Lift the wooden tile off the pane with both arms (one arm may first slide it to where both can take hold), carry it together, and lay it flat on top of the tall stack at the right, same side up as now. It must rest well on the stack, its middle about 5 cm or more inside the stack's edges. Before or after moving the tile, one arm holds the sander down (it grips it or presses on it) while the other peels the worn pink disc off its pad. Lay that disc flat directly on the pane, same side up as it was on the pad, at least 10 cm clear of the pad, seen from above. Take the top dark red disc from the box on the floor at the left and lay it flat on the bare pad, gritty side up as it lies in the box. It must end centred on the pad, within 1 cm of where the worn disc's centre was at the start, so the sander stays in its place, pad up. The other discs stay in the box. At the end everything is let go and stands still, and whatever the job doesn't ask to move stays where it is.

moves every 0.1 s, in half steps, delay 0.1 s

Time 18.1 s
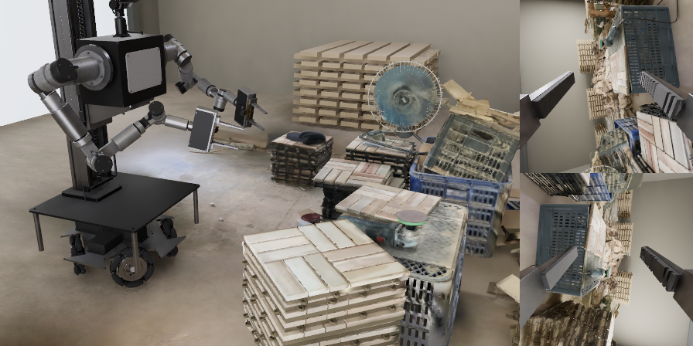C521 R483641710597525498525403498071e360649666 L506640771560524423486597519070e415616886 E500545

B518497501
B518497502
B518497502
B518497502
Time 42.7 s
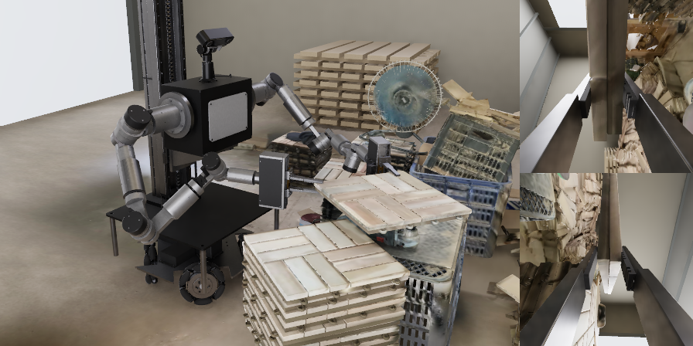C521 R544640584594501466501400499023e418672577 L602641599519501402499600501023e569650744 E500545

B505508481
B504508481
B504508481
B504507481
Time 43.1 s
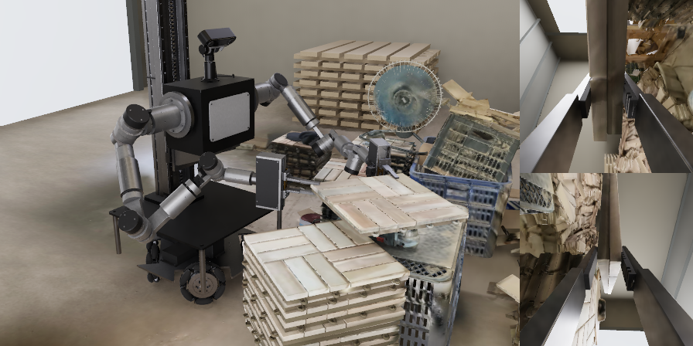C521 R542640581593501462501400499023e415672579 L599641593515501401499600501023e573650739 E500545

B505508481
B505508480
B505508480
B505508481
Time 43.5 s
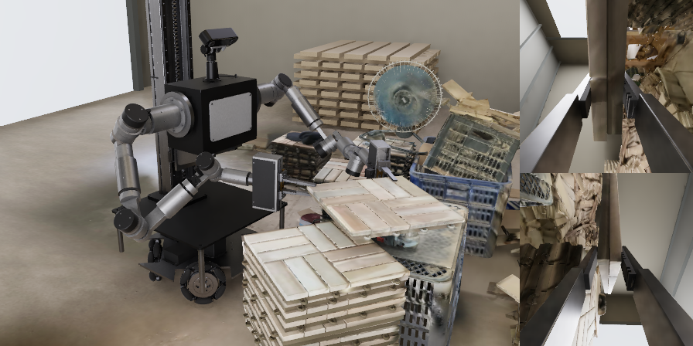C521 R539640578591501459501400499023e412672580 L597641588511501401499600501023e576650735 E500545

B505508481
B505508481
B505508481
B505508481
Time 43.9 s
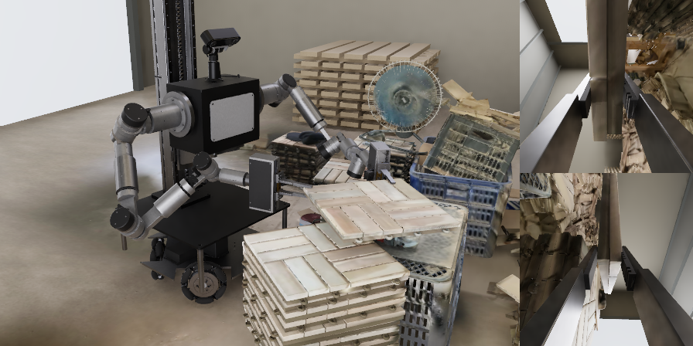C521 R536640575590501456501400499023e410672582 L595641584508501400499600501023e579650731 E500545

B505508481
B505508480
B504507480
B504507481
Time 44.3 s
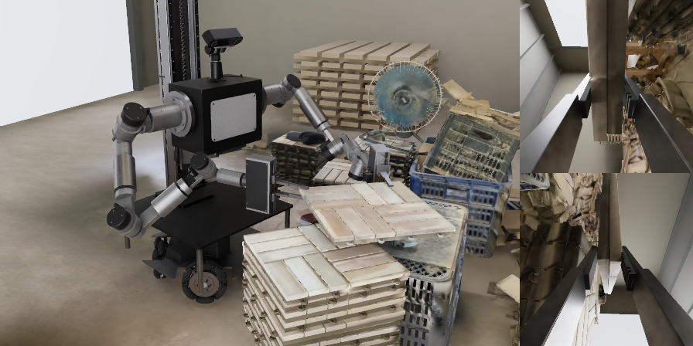C521 R533640572588501452501400499023e407672584 L592641579504501400499600501023e582650727 E500545

B504508481
B505508481
B505508481
B505508481
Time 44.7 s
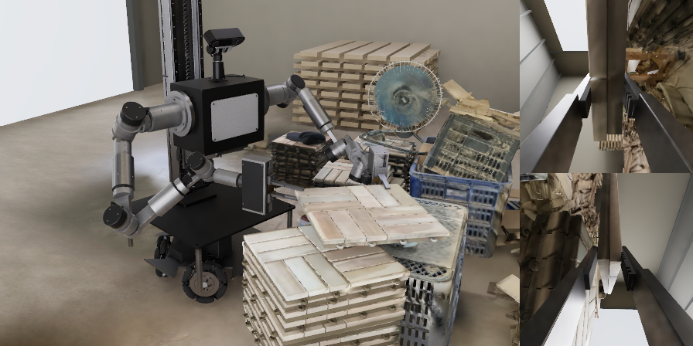C521 R529640569586501449501400499023e404672586 L588641573500501400499600501023e584650721 E500545

B505508481
B505508481
B505508481
B504508480
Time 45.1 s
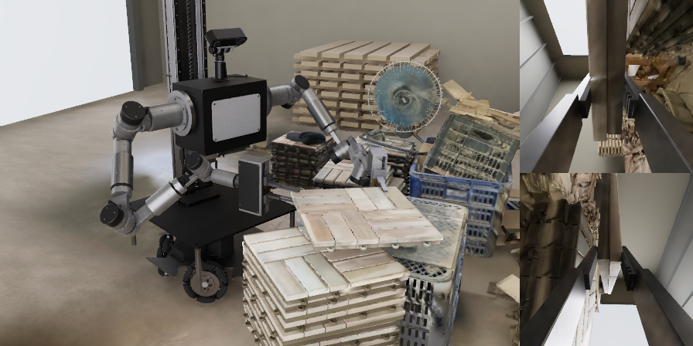C521 R526640567584501445501400499023e402672589 L585641568496501400499600501023e587650717 E500545

B504508480
B504508480
B505508481
B505508481
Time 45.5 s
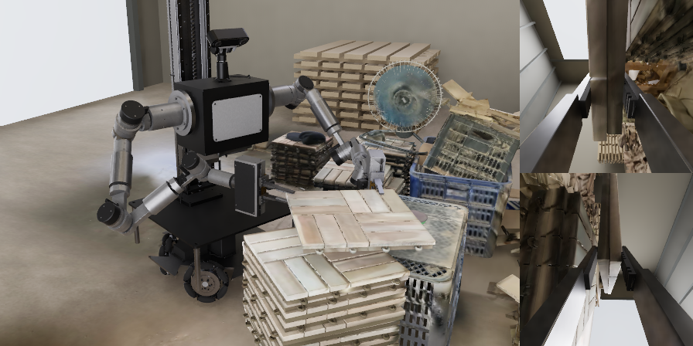C521 R523640565582501443501400499023e399672591 L582641564492501400499600501023e589650712 E500545

B505508481
B504508481
B504508481
B503506486
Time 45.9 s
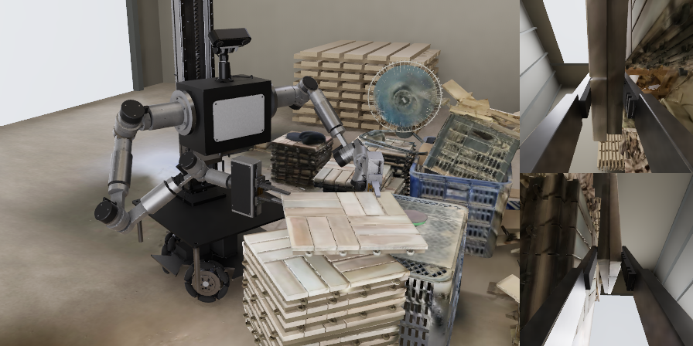C521 R520640562580501439501400499023e397672593 L579641560489501401499600501023e591650708 E500545

B502504492
hold
hold
hold
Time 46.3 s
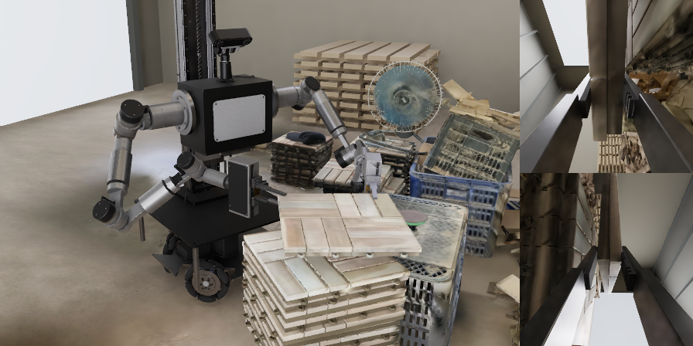C521 R518640561578501438501400499023e396672595 L577641557486501401499600501023e592650705 E500545

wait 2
R498508499 L500508497
R497514498 L498514496
R495526494 L493526492
R491538488 L490538487500502500490
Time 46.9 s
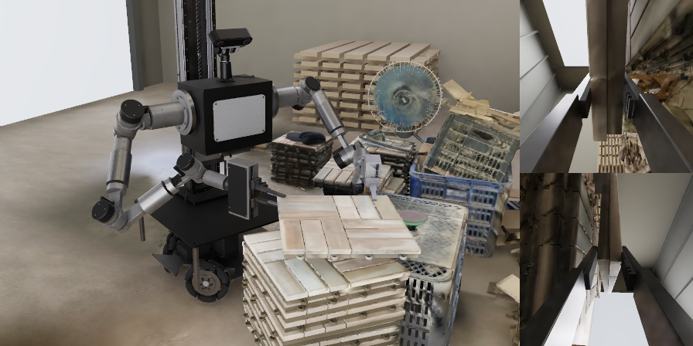C521 R517643560578501438500400499023e393673596 L576643556486501401499600501023e589652704 E500545

R492536491 L491538488
R494532495 L493532492
R497526498 L495524496
R500522500 L498520499
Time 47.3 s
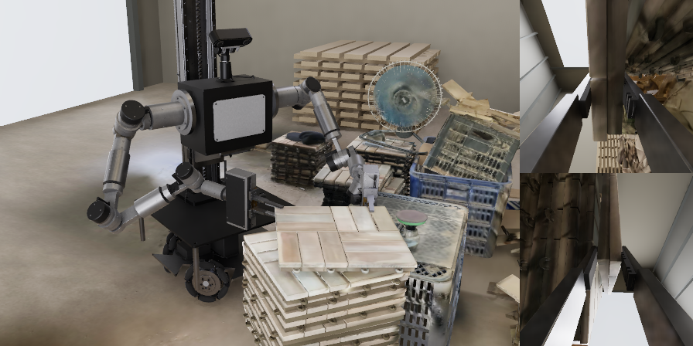C521 R516649559578501438501400499023e390674598 L574650555485501401500600501023e584656703 E500545

R500514500 L500516500
R500508500 L500510500
R500504500 L500504500
hold
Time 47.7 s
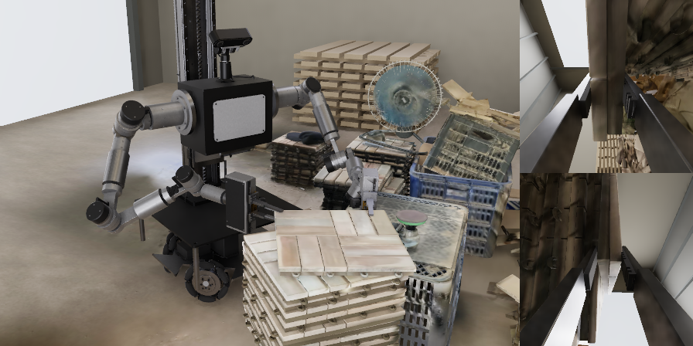C521 R515651559578501438500400499023e388675599 L574652554485501401500600501023e582657703 E500545

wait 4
R500502500500500500528 L500502500500500500528
R500502500500500500528 L500502500500500500528
R500500500501500498521 L500502500500500500522
R500500500501500498508 L502502501500500500510
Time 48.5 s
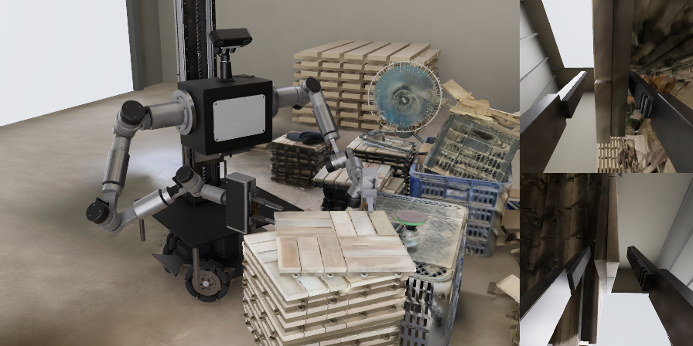C521 R516652559578501438501400500045e388675599 L574652554485500401500600500045e582657703 E500545

hold
hold
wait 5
R494502505500500500540 L501502506500500500540
R488502509500500500540 L502502511500500500540
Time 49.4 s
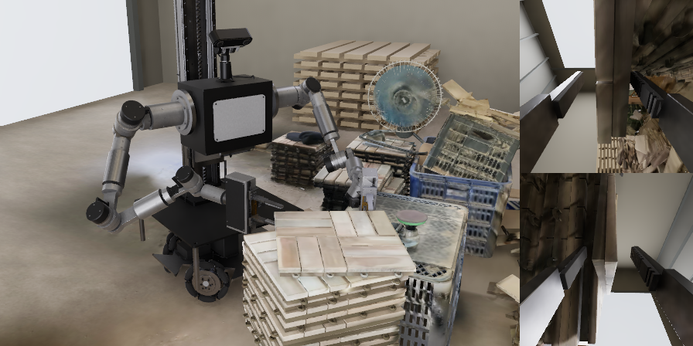C521 R516651559579500438500400500055e388675599 L574651555485500401500600500055e582657703 E500545

R476502519502500501531 L504502528500500500533
R463502530502500501518 L508502543500500500520
R455504534503496500505 L508504553503498502507
R451504536505492496500 L505502561506496505500
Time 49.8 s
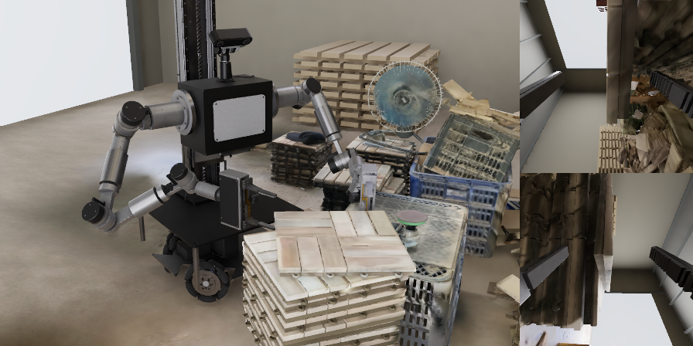C521 R510651565579501439500400499091e382675601 L574650562485499401499600499092e588659709 E500545

R453506530513482492500 L498500563513490512500
R455510527521470488500 L491498563517484520500
R456508522524462485500 L481496563524478528500
R457510518528458483500 L473494562529474534500
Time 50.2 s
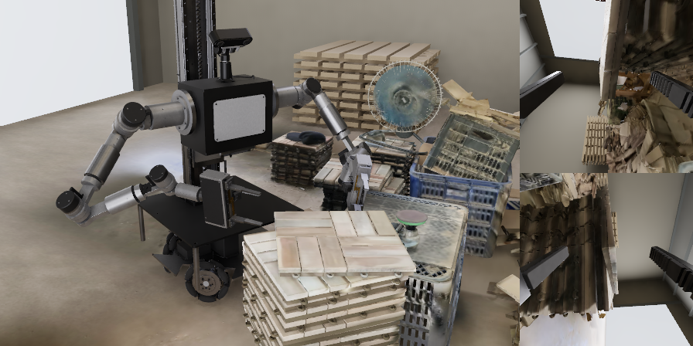C521 R500652572589500454493401485091e363667600 L573650576494509401486598510092e598656718 E500545

R458512516529460484500 L472492561529474534500e484504481
R461510519529460484500 L467490560529474534500e456526465
R484510531534470491500 L463490563530474537500
R507508538537480497500 L463490563530474537500
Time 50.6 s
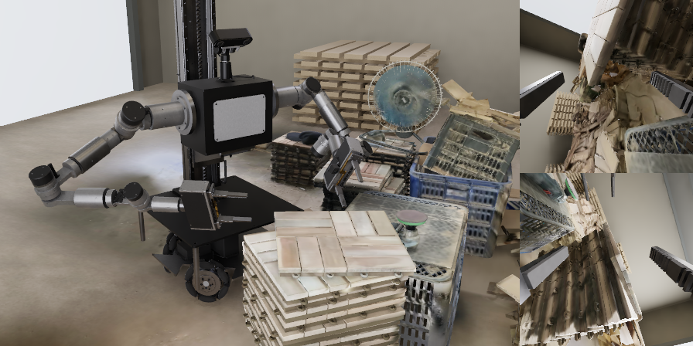C521 R492654577599497484490411456091e347651595 L565648591509535407453584527092e594654712 E500545

R543512557541490508500 L467488561528474536500e423510433
R570516567546502519500 L468488561528476536500e408510432
R583514576548506523500 L486498552528474536500
R588516580549506524500 L506502542526474532500
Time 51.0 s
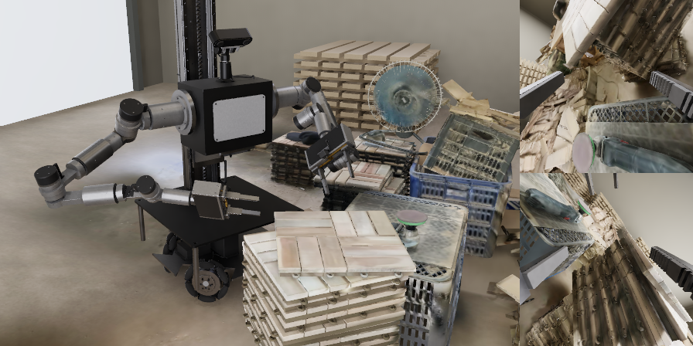C521 R505659591598513486499431428091e361652588 L560646604514558420427561531092e582654699 E500545

R588516582549506524500 L537510530523474527500
R590516584549506524500e674564507 L565518520519474524500e488490486
R591518582547510520500e674566537 L579524514519474524500e498490493
R592522578548514516500 L584526510519474524500
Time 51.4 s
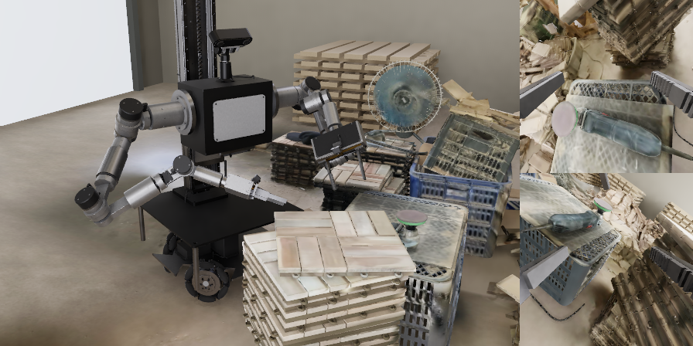C521 R524662608593535489503463407091e394664588 L573649609516573434411540522092e579649694 E500545

R592524571546520509500 L589526511521474523500
R594526565542524504500 L589526511521474523500
R594528562540528500500 L589526511519472521500
R594530562541532498500e599532628 L590526509519472521500
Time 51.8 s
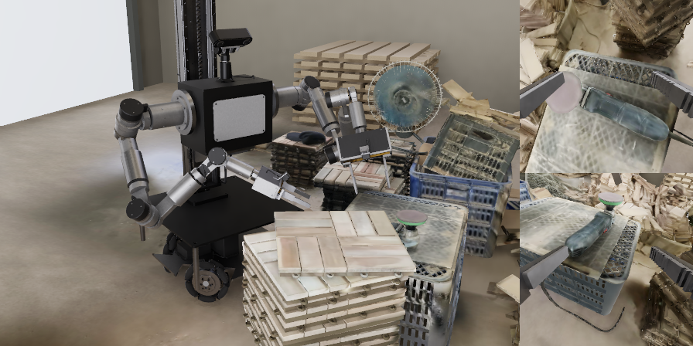C521 R545667620589542484485496401091e423672606 L592655611515585449403521507092e583643693 E500545

R595530560541532498500e590520634 L588524508519474521500
R595530560540532500500 L589524511518474523500
R584526555536528499500 L577520510516476519500
R573522549531524498500 L567516507515480516500
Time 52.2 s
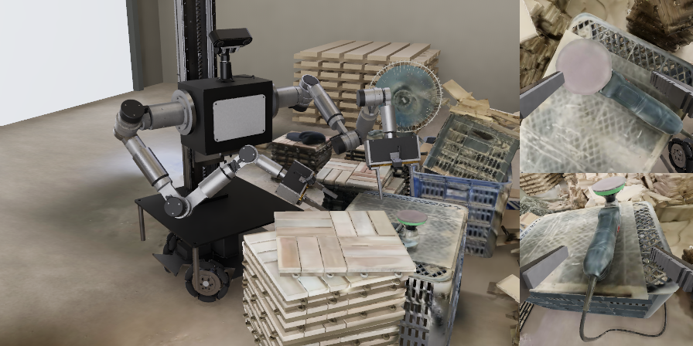C521 R564675633585548477462525411091e440674629 L611661614509593465401505490092e588633692 E500545

R551514532521516498500 L545510503509486512500
R529508519510510500500 L526502502504492505500
R513502510504506501500 L512502501
hold
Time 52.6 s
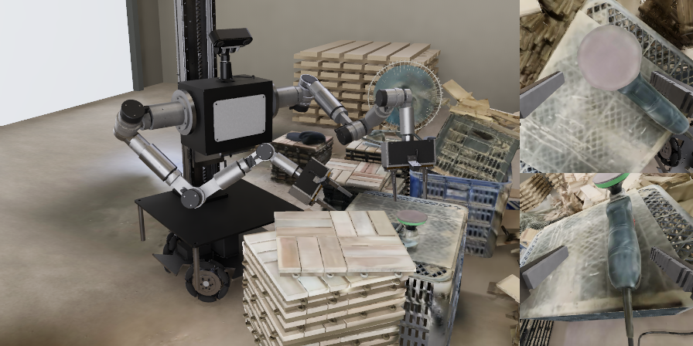C521 R572678637583550475454534418091e448671639 L618663615506595470402501482092e591626692 E500545

hold
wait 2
R502506497 L500502497
R504508495 L500504497
R508516493 L500506493
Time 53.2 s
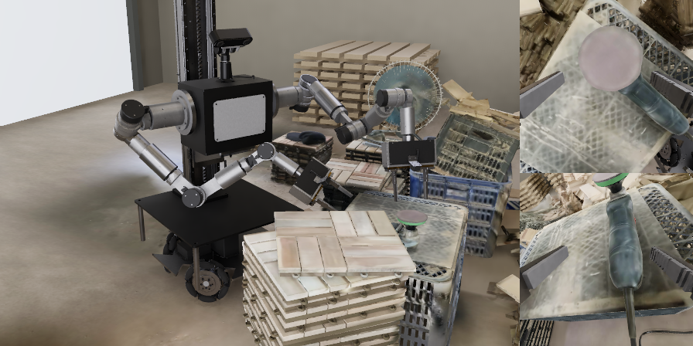C521 R572678637582551474454534418091e448670640 L618663614506595470402500482092e591625692 E500545

R513524490 L501508486
R516532485 L500510483
R520538483 L502512481
R520540483 L503512480
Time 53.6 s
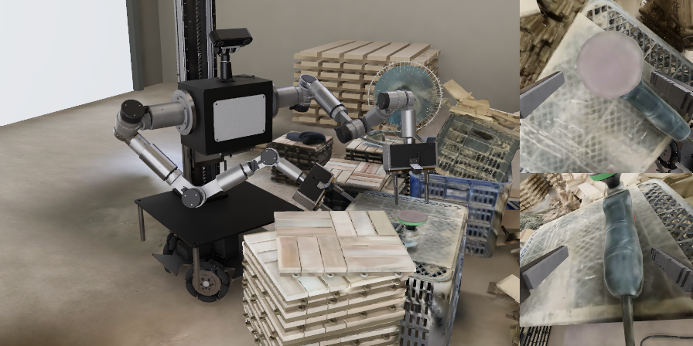C521 R576684634582551475453535419091e448670639 L619665611506595470402500482092e590623691 E500545

R520538483 L500510480
R516532485 L500508483501500498500
R514526488500502500500 L502508484
R510518493 L500504487
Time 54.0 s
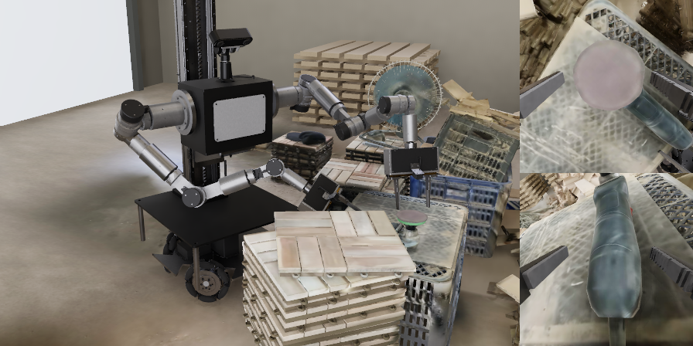C521 R580691631582551474453535419091e449670638 L619667608506595470402500482092e589621689 E500545

R505510496 L500502493
R502506497 L500502497
hold
hold
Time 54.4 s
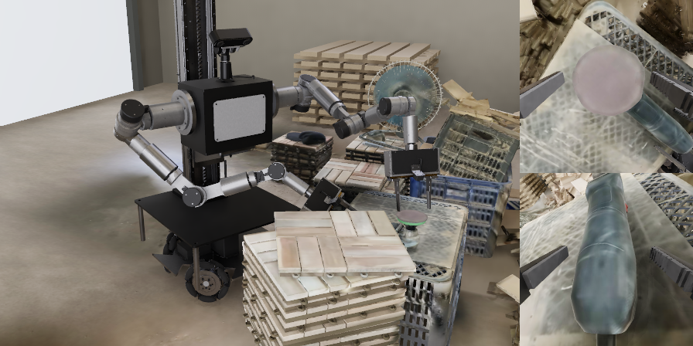C521 R581693629582551473452535419091e449669637 L619667606506595471402501482092e588619689 E500545

hold
R499500502500500500460
R499502502500500500460
R500502500500500500460
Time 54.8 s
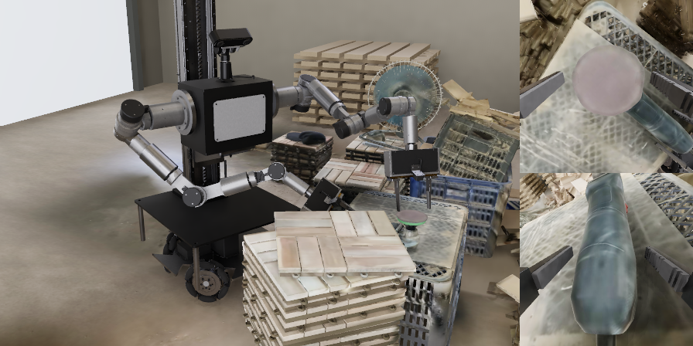C521 R581693629582551473452535419068e449669637 L619667606506595471402501482092e588619689 E500545

R500500500500500500460
R500502500500500500460
R500500500500500500460
R500500500500500500460
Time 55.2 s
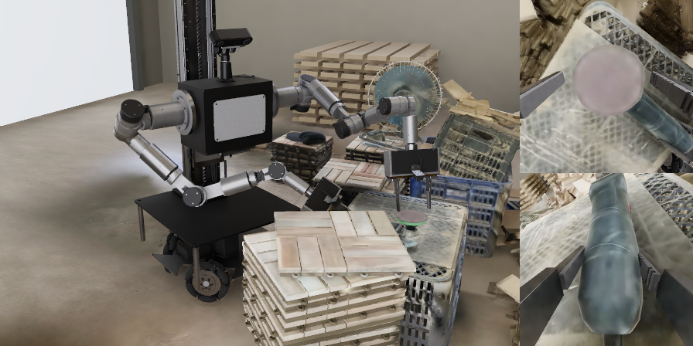C521 R581692630582550474453535419050e449669638 L619667606506595471402501482092e588619689 E500545

R500502500500500500460
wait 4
L500506500
L499510502
L497514500
L497520500
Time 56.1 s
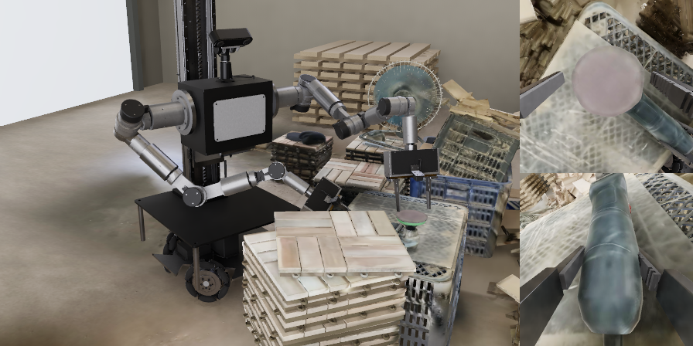C521 R581692630582550474453535419050e449669638 L618668606506595470402501482092e588620689 E500545

L498518503
L499512502
L500506500
hold
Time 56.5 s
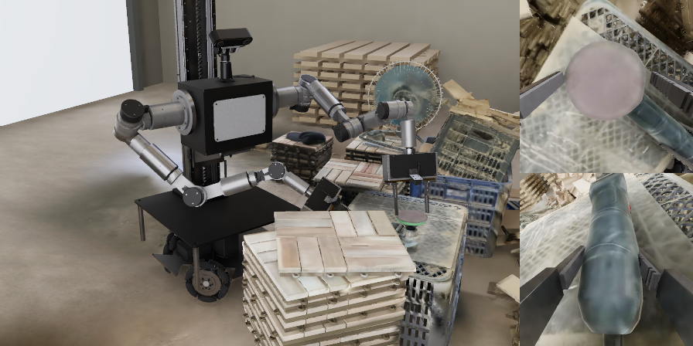C521 R581692630582550474453535419050e449669638 L618671606506595470402501483092e588623689 E500545

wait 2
L500502503
L500504503
L500506503
L500508503
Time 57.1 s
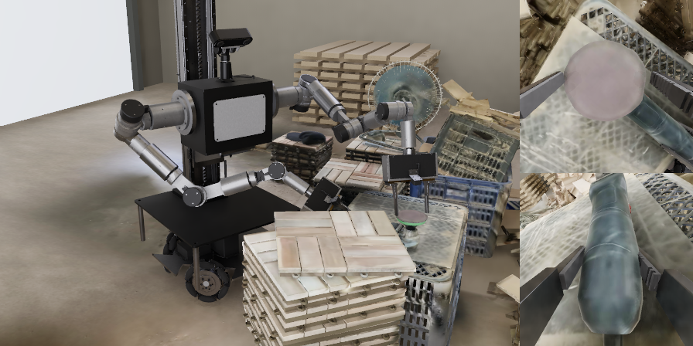C521 R581692630582550474453535419050e449669638 L617671606506595470402501483092e588623689 E500545

L502510501
L500510500
L499508502
L502506501
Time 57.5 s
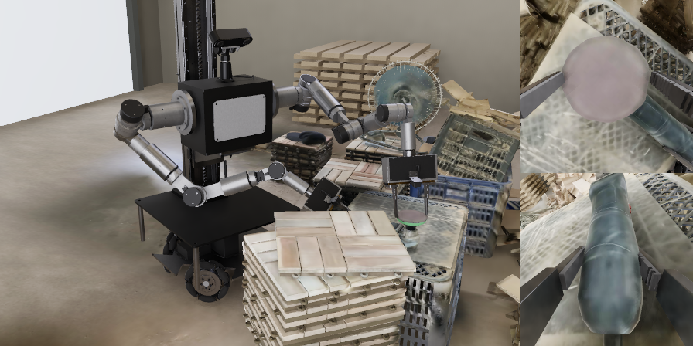C521 R581692630582550474453535419050e449669638 L617673607506595470402501483092e588624690 E500545

L502504501
hold
hold
hold
L500502500
L500504500
L500504500
L502504501
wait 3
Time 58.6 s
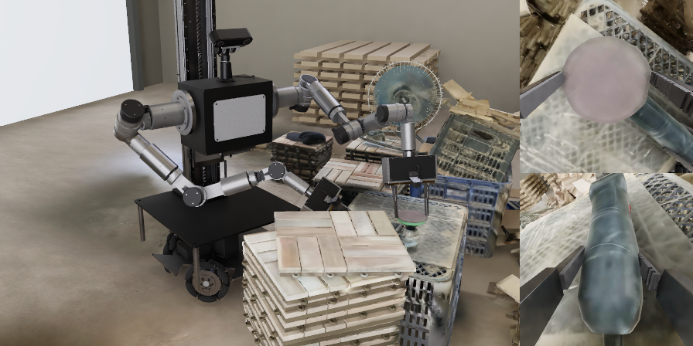C521 R581692630582550474453535419050e449669638 L618673607506595470402501482092e588625690 E500545

hold
L500498500
L500494500
L500492500
L500490500
L500494500
hold
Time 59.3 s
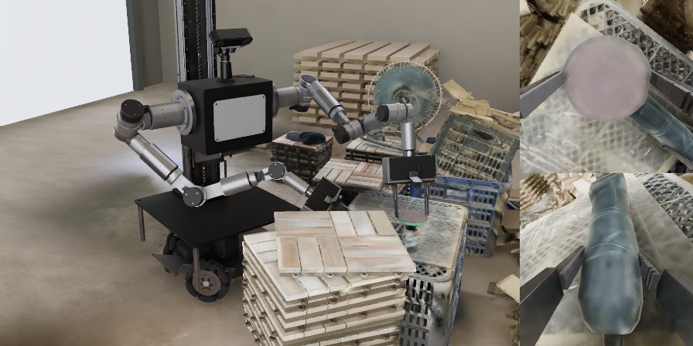C521 R581692630582550474453535419050e449669638 L618673607506595470401501483092e588625690 E500545

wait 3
L500504500
L500508500
L500510500
L500508500
L500506500
hold
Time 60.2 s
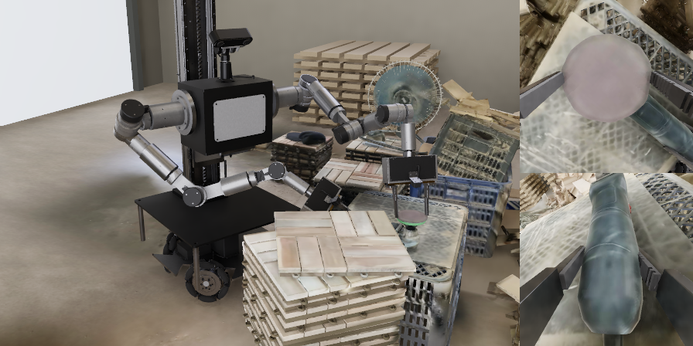C521 R581692630582550474453535419050e449669638 L618673607506595470402501483092e588625690 E500545

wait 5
L500504500
L500504500
hold
hold
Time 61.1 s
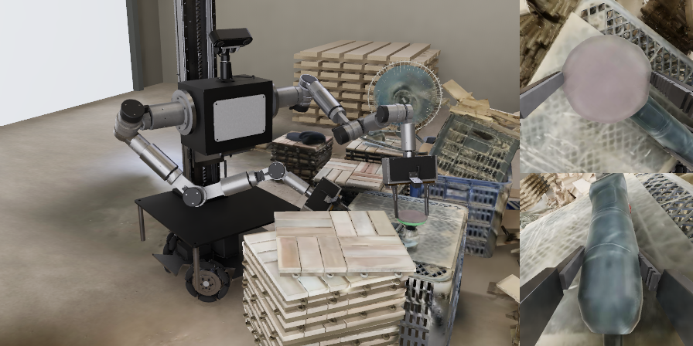C521 R581692630582550474453535419050e449669638 L618673607506595470402501482092e588625690 E500545

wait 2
L500502500498500499486
L500502500498500499486
L500502500500500500490
L500500500500500500490
